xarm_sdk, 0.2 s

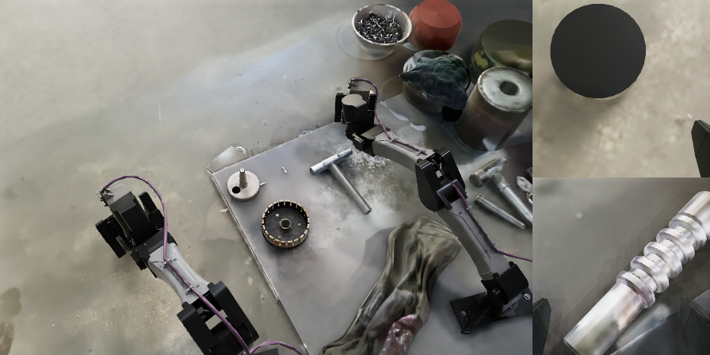R 692 -199 15, 89 -35 -31, -34 -94 7, 70. L 375 511 134, 71 35 -61, 44 -90 -1, 86. Camera -193 311 1219, 50 -13 -86, -24 -97 0
right.set_servo_cartesian([692.0, -199.3, 15.3, 167.7, -71.5, -8.4])
right.set_gripper_position(689)
left.set_servo_cartesian([374.8, 510.7, 134.3, -179.4, -52.2, 25.9])
left.set_gripper_position(845)

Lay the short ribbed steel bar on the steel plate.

right.set_servo_cartesian([694.0, -197.6, 10.7, 166.1, -71.5, -6.8])
right.set_gripper_position(616)
left.set_servo_cartesian([374.8, 510.5, 134.4, -179.4, -52.1, 25.8])
left.set_gripper_position(847)
